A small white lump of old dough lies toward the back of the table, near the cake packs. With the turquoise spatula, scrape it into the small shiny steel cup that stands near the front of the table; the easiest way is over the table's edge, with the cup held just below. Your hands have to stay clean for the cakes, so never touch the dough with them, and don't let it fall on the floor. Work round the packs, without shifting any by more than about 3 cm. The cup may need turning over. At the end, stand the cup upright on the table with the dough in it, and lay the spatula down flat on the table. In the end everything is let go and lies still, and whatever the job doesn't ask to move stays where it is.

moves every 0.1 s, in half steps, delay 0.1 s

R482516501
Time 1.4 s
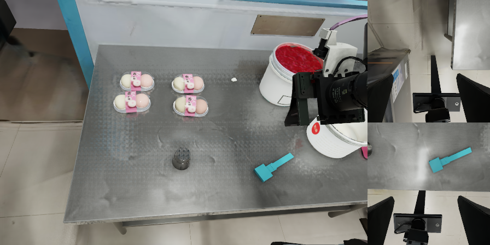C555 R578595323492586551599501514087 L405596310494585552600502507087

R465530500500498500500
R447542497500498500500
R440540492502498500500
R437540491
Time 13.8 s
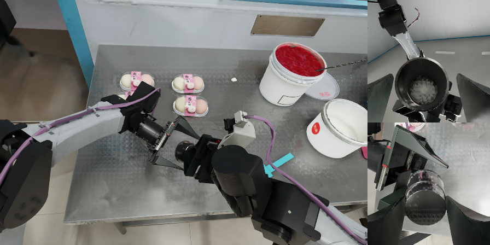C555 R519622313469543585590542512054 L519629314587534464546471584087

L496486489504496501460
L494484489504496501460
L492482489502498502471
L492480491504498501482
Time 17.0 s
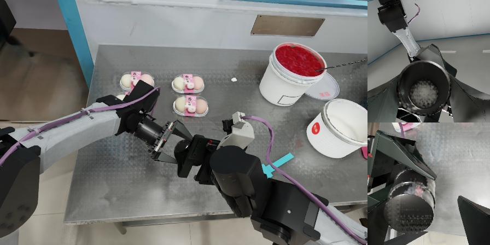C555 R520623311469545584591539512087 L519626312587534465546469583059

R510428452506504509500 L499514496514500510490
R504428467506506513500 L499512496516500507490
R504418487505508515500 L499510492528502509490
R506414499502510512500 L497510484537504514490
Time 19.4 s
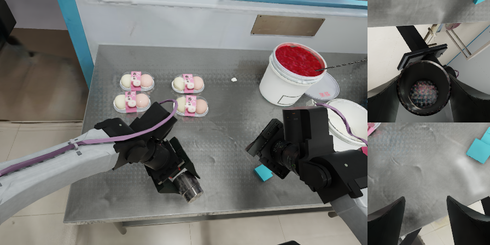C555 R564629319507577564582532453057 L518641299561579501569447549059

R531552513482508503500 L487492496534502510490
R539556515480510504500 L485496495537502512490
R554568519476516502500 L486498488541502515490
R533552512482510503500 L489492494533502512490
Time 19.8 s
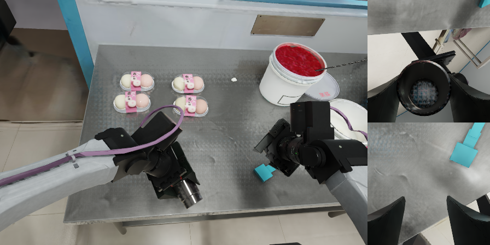C555 R573636321512583554577526442057 L517643297556582510573446541059

R533548514482510503500 L486494499535502512490
R542550519482514503500 L484496499537500514490
R556558527478520504500 L482496493541502515490
R537534526489512504500 L486490499534502510490
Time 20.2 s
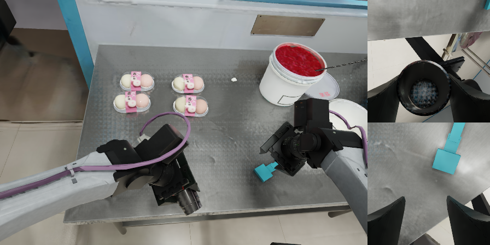C555 R582645322517589542571518432057 L517645294551584519578446533059

R538526532492512501500 L484490503535500512490
R545526537490516502500 L482494503537500514490
R560540540486520500500 L483496495542502517490
R542532529490514500500 L484490501535500512490
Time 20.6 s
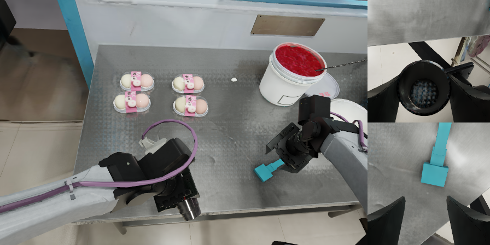C555 R590651325519593531565512425057 L517647291545584528582448524059

R544534529490514500500 L483490505535500512490
R551536536489516498500 L481492505539498513490
R561546536485520497500 L481494497541500515490
R552560527489516496500 L481496493548502520490
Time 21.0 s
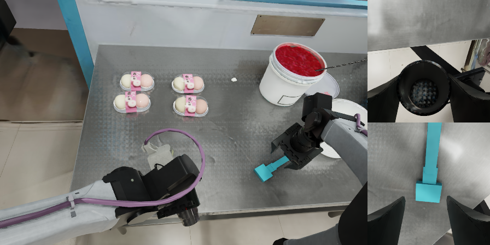C555 R598658329521596521558505419057 L517649289540583538586451516059

R541564525493512497500 L479496496553500521490
R526548520498508498500 L475496498559500524490
R514534512 L474496501561498526490
R508516511 L472494503561498526490
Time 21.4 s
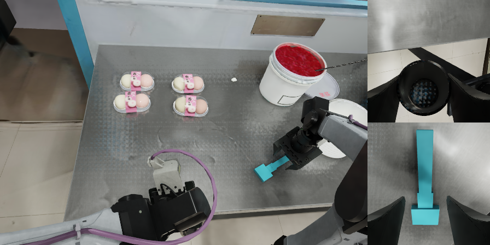C555 R603666331522596515554501416057 L517653284534578553591458503059

R506510509 L472494505562496528490
R503512506 L470500505562496530490
R503510508 L470508505562496530490
R503510508 L466514504563496533490
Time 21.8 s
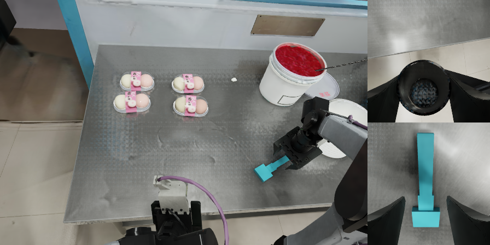C555 R604667332522596515554501416057 L517653280529565570594468490059

R503512506 L466512504561494532490
R503510506 L469500510549494526490
R502506502 L472496513544494521490
L474492513542494517490
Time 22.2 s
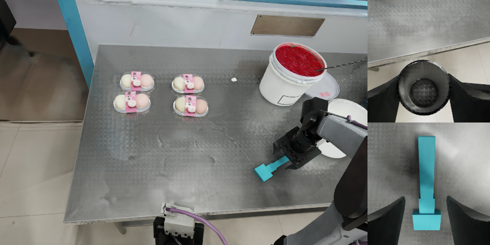C555 R604668332522596515554501416057 L516657277523551583597482483059

L475498507540496519490
L474498505536496520490
L476498504536496520490
L478496504538496518490
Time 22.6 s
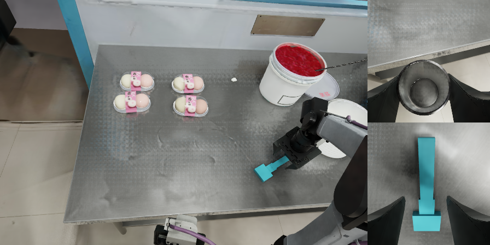C555 R604668333523596515553501416057 L515659276521541589598491481059

L481492505531496515490
L479486510524496510490
L480482514519496507490
L482484511516496507490
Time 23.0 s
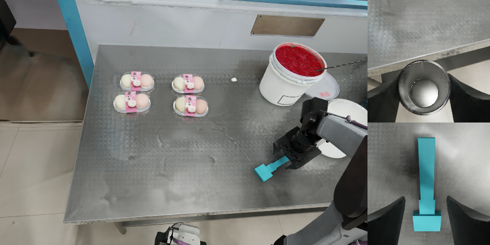C555 R604668333523596516553501415057 L515660275519535592598497481059

L481486509514496508490
L483486509513498506490
L489488508511498504490
L491490506509498505490
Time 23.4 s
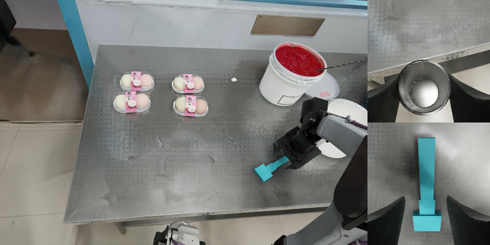C555 R604668333523596516553501415057 L513659276518531593598499481059

L496492503
L498494500
hold
hold
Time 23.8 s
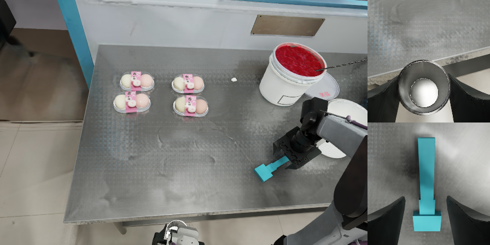C555 R604668333523596516553501415057 L512658276517528594598501482059

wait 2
R500504500
R502510502
R504516501
R506520499
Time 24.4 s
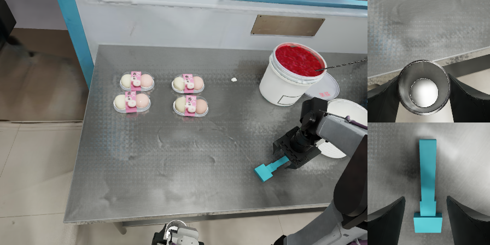C555 R605669333523596516553501415057 L512658276516528594598502482059

R506518497
R503520493
R501522492
R498520490
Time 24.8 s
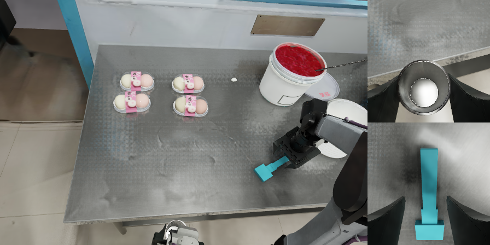C555 R606671335524596517552502415057 L512658276516528594598502482059

R496518489
R496518489
R496514491
R496512489
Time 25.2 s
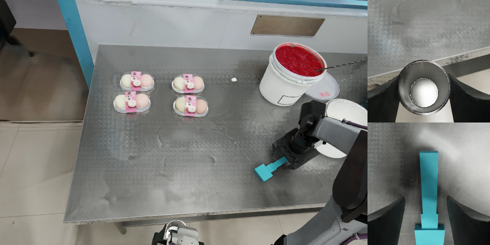C555 R606673335524596517552502415057 L512658276516528594598502482059

R496508491
R496508491
R496508491
R496508491
R496506491
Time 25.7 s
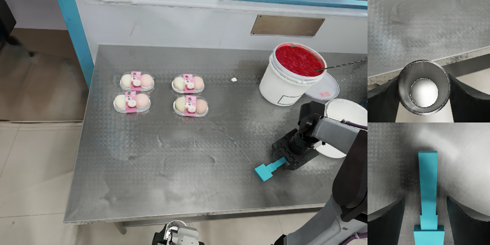C555 R606674334523596516552502415057 L512658276517529594598502482059

R497504494
R497504494
R497504494
R497504494498500500460 L520506500
R497504494498500500460 L541514503
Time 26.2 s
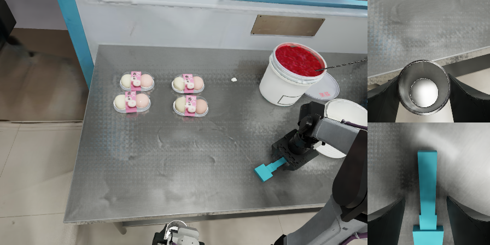C555 R606674334524596516553501415048 L513658276517529594598501482059

R495504497500502502461 L560536506
R494504499500502502481 L560562508
R494504499500500502482 L546562508499500508490
R494504499500502502482 L524574508499500508490
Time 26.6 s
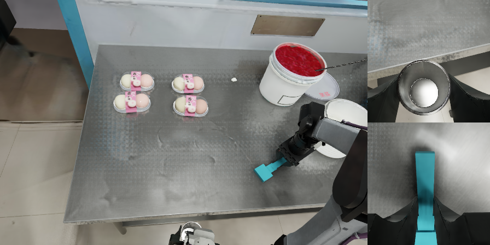C555 R607674333524596515553500415019 L523661276518528594598498482059

R494504499 L510584510
R494504499 L498582513501500508490
R491494497 L489590516500500512490
R489488496 L479596520500500514490
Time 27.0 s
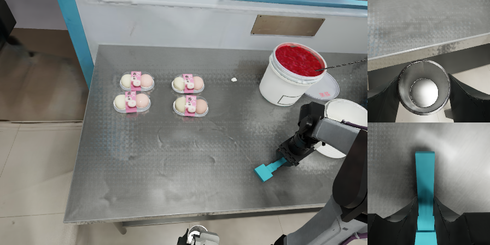C555 R607674333524596515553500415019 L529670275520528594598494481059

R484462499502500502490 L469598522501498518490
R478436502504500499490 L463594521502498522490
R478416534515496493490 L464566517501498518490
R481400576530492485490 L468546514501498516490
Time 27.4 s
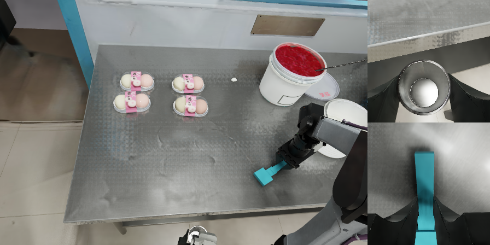C555 R604673329522597510553496416019 L529680277520528594598494480059

R489394597537492481490 L470534513500498514490
R491396597537492479490 L470534513500498514490
R493398597537494477490 L470534513500498514490
R492396601539492477490 L470534513500498514490
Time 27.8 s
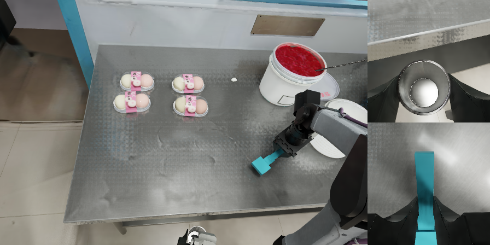C555 R601664339527594521559501419019 L529681277520528594598495480059

R494408582535496482490 L473530511500498512490
R494408580533496482490 L485518505501500506490
R493406585535494480490 L494506501
R489394599541490477490
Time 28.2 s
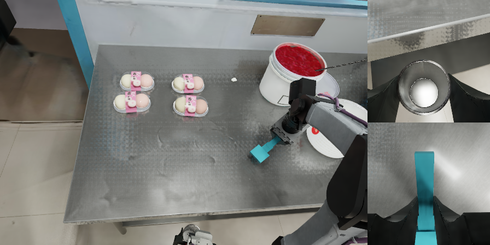C555 R599657349533588533563505422019 L526685278518529594598500481059

R492410579531492482490
R493416572529492481490
R490416583531492480490
R484410594535490478490
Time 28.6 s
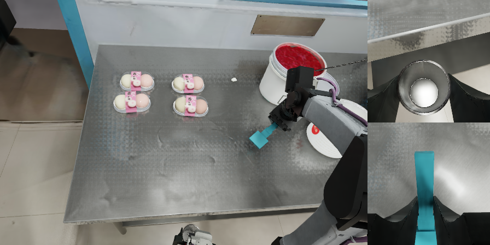C555 R598649360538580546567510426019 L525685278518529594598501481059

R488428571525492483490
R490436567523492482490
R489434577527490479490
R482426591531488478490
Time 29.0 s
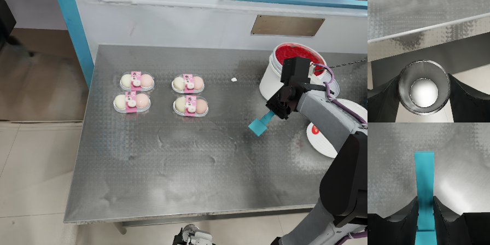C555 R596643371542571557572513431019 L525685278518529594598501481059

R478424593530488476490
R480426595532488476490
R481432589530488476490
R481436585528488477490
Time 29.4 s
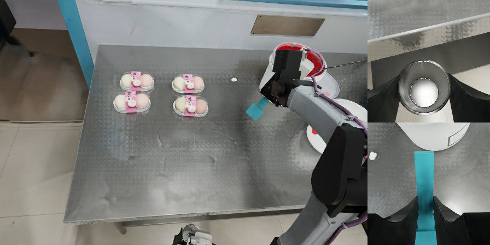C555 R593638385544556570578515439019 L525685278518529594598500481059

R477438589530488474490
R477438585528488477490
R476444583528488477490
R475446588530486476490
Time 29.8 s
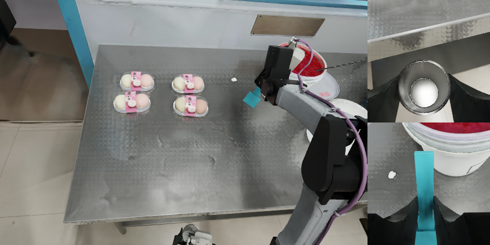C555 R591635397544541580583514447019 L525685278518529594598500481059

R476448581528488477490
R472454582526488477490
R469454589528486477490
R470454583529486479490
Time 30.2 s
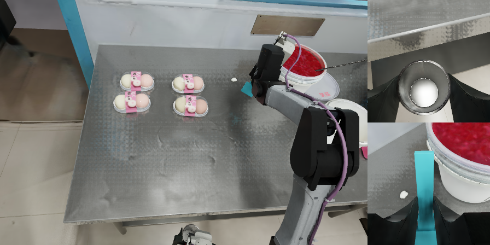C555 R589633410542524587588512454019 L525685278518529594598500481059

R468460583528486477490
R465462588530482476490
R462462584527482479490
R458468583526482477490
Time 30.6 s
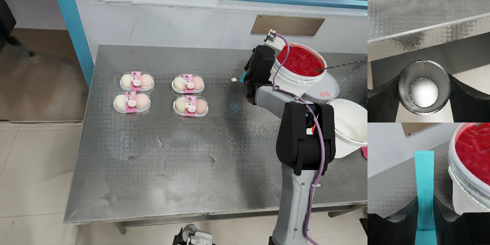C555 R587634423540507591591508459019 L525685278518529594598500481059

R455462587530480476490
R456462581531480478490
R455474579529480479490
R456478575529480479490
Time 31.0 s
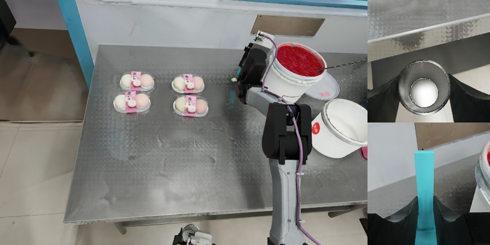C555 R585636436534492594594502466019 L525685278518529594598500481059

R461474556523484484490
R467484532516488489490
R471482517513490494490
R474476513516492497490
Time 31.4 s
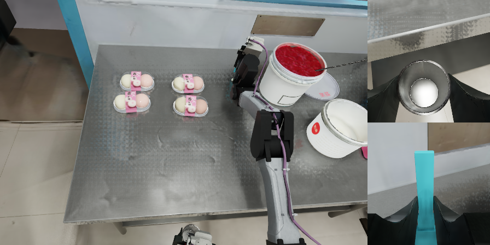C555 R583642443529484595596497471019 L525685278518529594598500481059

R475468509514492498490
R475472509512492500490
R477472506512494500490
R477474506512494500490
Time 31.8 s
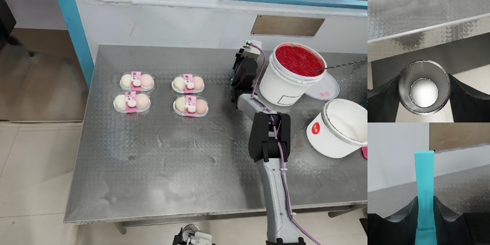C555 R582645444527482595596496472019 L525685278518529594598500481059

R477478506510494500490
R477472508510494500490
R477474508510494500490
R477480506510494500490
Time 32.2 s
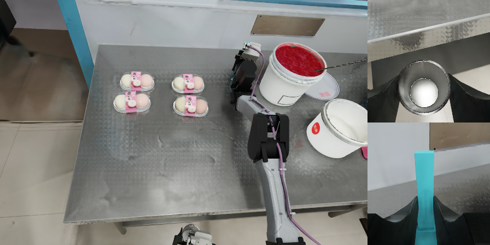C555 R582647444527481594596497472020 L525685278518529594598500481059

R477482506508494501490
R477482506506494499490
R477482506506494499490
R477480506506494499490
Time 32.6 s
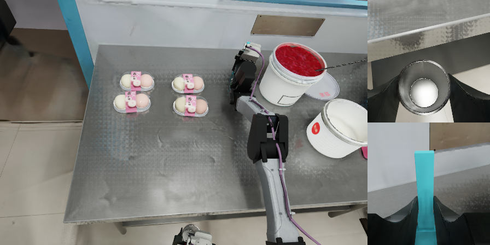C555 R582647444527480594596497472020 L525685278518529594598500481059

R477482506506494499490
R477482506506494499490
R479482506506494501490
R482482503504494501490
R488482502
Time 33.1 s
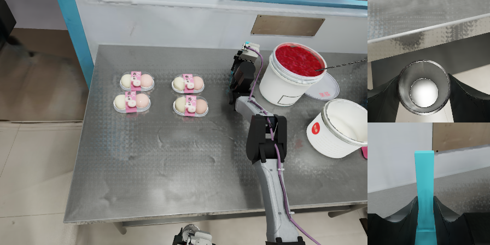C555 R580647445526479594596497473020 L525685278518529594598500481059

R496484501
R502484502
R504484501
R504486499
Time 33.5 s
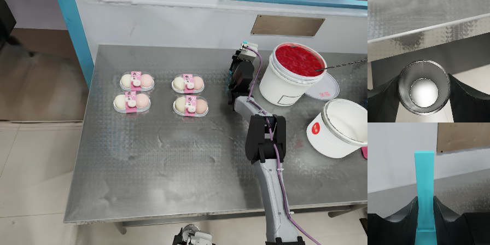C555 R579646445524478595597497475020 L525685278518529594598500481059

R504492499
R504494499
R504494499
R504494499
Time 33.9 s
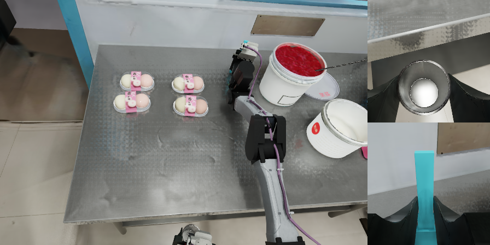C555 R579646445524478595597497475020 L525685278518529594598500481059

R504494499
R504494499
R504494499
R504494499
R502494500
R502494500
R502494500
R502494500
R500494500
R500496500496500501490 L500500502
R500498500490500502490 L501500504
R500500500481500505490 L500498510
R500504498473500509490 L499500514
R499510492468502512490 L495498519
